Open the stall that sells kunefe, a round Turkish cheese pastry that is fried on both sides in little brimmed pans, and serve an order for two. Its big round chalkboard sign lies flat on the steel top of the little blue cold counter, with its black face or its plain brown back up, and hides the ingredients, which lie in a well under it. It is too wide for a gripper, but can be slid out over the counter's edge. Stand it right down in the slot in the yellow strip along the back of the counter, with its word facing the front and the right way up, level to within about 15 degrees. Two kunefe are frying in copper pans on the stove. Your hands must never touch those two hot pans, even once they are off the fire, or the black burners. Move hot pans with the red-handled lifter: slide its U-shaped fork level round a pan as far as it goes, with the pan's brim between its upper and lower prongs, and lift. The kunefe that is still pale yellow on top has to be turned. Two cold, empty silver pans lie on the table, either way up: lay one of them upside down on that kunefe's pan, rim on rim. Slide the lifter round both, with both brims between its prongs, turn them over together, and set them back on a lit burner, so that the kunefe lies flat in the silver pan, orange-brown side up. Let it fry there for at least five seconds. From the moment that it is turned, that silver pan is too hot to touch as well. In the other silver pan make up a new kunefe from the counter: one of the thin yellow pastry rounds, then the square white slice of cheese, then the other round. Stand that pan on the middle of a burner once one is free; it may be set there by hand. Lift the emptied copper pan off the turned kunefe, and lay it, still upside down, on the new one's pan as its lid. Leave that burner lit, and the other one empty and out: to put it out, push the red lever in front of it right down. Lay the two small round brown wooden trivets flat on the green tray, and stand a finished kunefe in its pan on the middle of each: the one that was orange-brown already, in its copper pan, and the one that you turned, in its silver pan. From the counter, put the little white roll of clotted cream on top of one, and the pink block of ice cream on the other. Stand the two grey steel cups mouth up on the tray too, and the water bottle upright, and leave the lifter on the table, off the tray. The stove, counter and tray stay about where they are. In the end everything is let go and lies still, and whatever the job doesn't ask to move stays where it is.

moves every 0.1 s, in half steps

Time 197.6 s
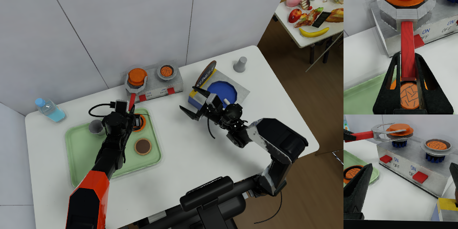C568 R516686338418500557557501582092 L460692331511544589599501488016

L500492483
L498492482
L498492482
L498492482
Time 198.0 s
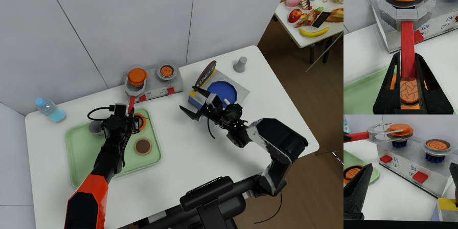C568 R516686338418500557557501582092 L459692328511544589599501488016

L497492469
L495490456
L503490439502504501490
L511490429502506501490
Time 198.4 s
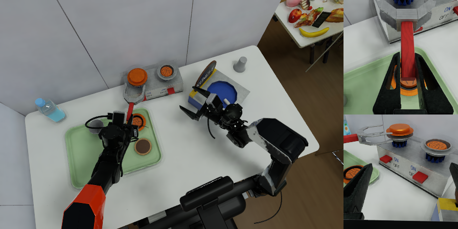C568 R516686338418500557557501582092 L459692320511545589599501487016

L532492431503508499490
L550494440503512499490
L566494471503512499490
L570494500503510499490
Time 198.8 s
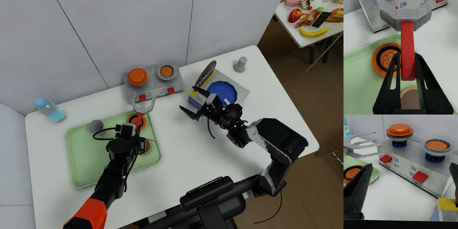C568 R516686338418500557557501582092 L468692311517544588598501480016

L570502536503512499490
L565516560500514500490
L548528573497510501490
L535532573497510501490
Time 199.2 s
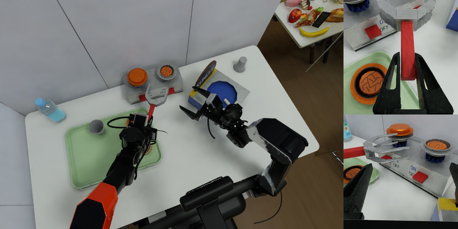C568 R516686338418500557557501582092 L479693321524543587596500473016

L522524561
L515514552
L512508543
L513500541
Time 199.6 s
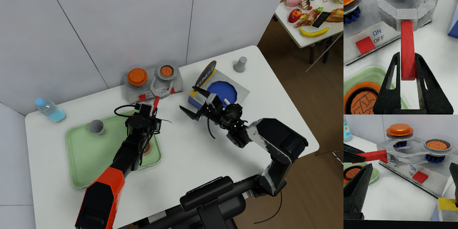C568 R516686338418500557557501582092 L482695331526544586596500471016

L509502529
L506502519
L504504508
hold
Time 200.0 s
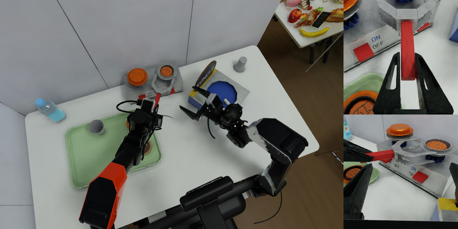C568 R516686338418500557557501582092 L483696334526544586596500471016

hold
hold
L500498504
L502498507
L503502514
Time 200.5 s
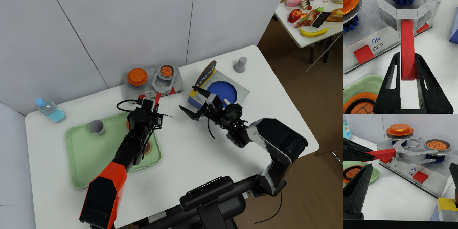C568 R516686338418500557557501582092 L484695335526543586596500471016

L505506521
L507508526
L509510529
L509506529
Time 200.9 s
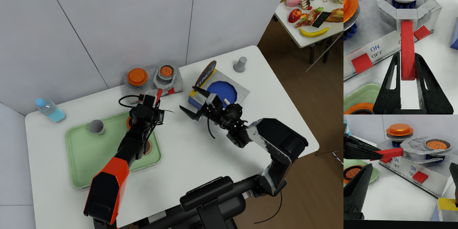C568 R516686338418500557557501582092 L485696340526543586596500471016

L509504529
L509504529
L507502528
L507502528
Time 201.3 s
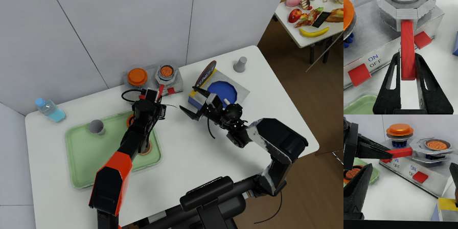C568 R516686338418500557557501582092 L487696345526544586596500471016

L508504531
L507500526
L505494521
L502496511
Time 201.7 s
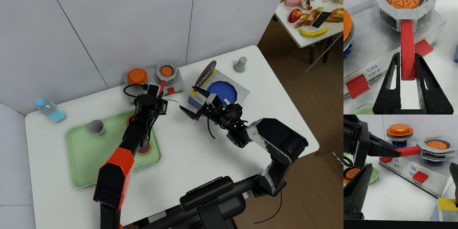C568 R516686338418500557557501582092 L488696349526544586596500471016

L500496504
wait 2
L500498500
L500496500
L500486500
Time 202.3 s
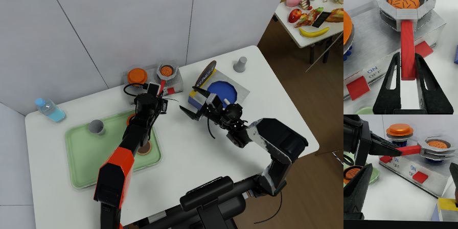C568 R516686338418500557557501582092 L488696350526544586596500471016

L500478500
L498462495
L493452489503502499490
L473452462503510499490
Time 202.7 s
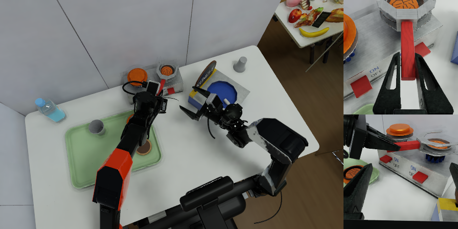C568 R516686338418500557557501582092 L488692348528546585595500469016

L456456439503518499490
L436454419504520500490
L429454410506522500490
L428454405506522500490
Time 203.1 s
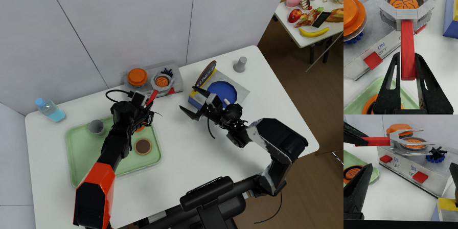C568 R516686338418500557557501582092 L477688333541547578588500453016

L428456405504522500490
L432464402504522500490
L432472400503522499490
L445492396503522499490
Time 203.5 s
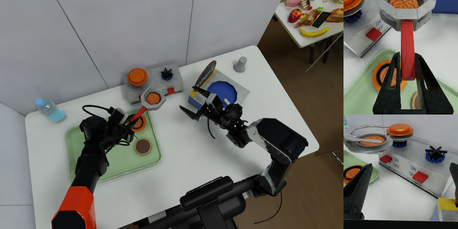C568 R516686338418500557557501582092 L465685314555546570578500438016

L453508397502522501490
L457536403500524500490
L454556411498522499490
L452574427498520499490
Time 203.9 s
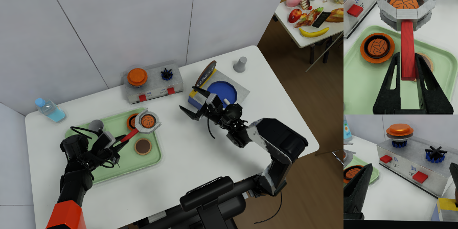C568 R516686338418500557557501582092 L456692296566546559566502425016

L453584438496522499490
L454588447494520498490
L452594450491518497490
L468576467491512497490
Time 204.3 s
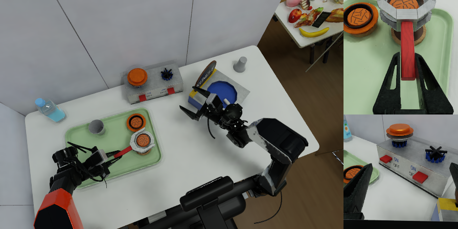C568 R516686338418500557557501582092 L448708285574547548553504415016

L483560483489504494490
L496538494
L501524496
L501516498
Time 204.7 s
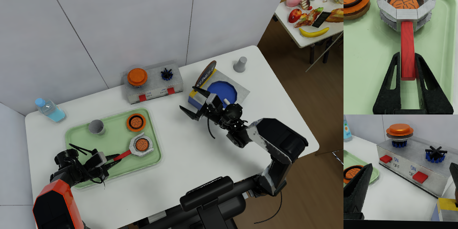C568 R516686338418500557557501582092 L446715284575548546552501415016

L501514498
L501510498
L503506499
hold
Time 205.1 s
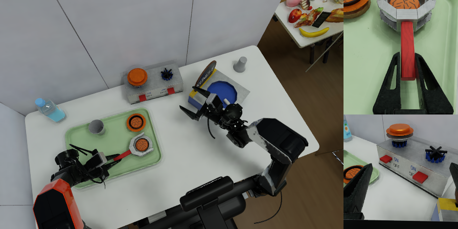C568 R516686338418500557557501582092 L446716284575547546552502415016

hold
hold
hold
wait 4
R493510508495510496460 L497500497
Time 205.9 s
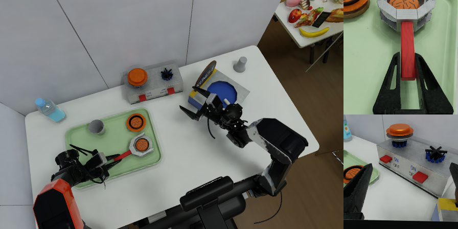C568 R517686338419501559559501581086 L446716284575547546552501414016

R486516516489520494460 L491500495
R466530528479534488460 L485500490
R454540543474548484460 L479500488
R443546545471552481460 L474498488
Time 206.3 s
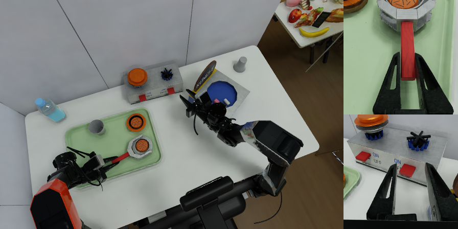C568 R512692345441517579580505560023 L443716282575547546551501414016

R440550546470552478468 L473500488
R443546545473548481485 L473500488
R446542542475546482500 L474500488
R458534532481532487500 L474500488
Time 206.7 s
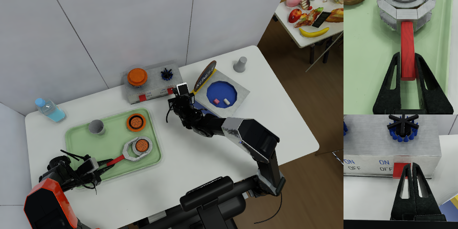C568 R504700354474539588596502528000 L439716279575547546551501414016

R467524520488518491500 L473500486
R486512510495510496500 L465498480
R490504503 L457496478
R494504498 L462488471498492499490
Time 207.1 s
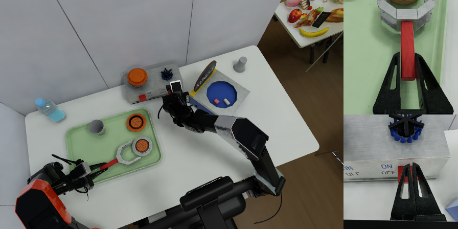C568 R502702356480542589598501521000 L432715275575547546552501415016

R496504499 L471484464498486499490
R498506499 L488476446502470501490
R498506499 L501472434504454501490
R498504499 L485472449506450502490
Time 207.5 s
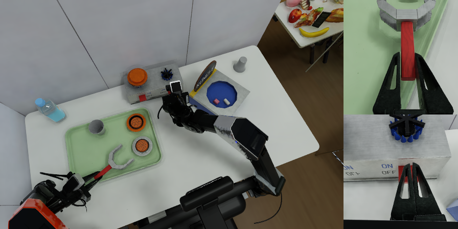C568 R501702356480542588598501521000 L429712266563546562570499429016

L461476473507452505490
L425488502507448505490
L405494514508442503490
L390496521509440505490
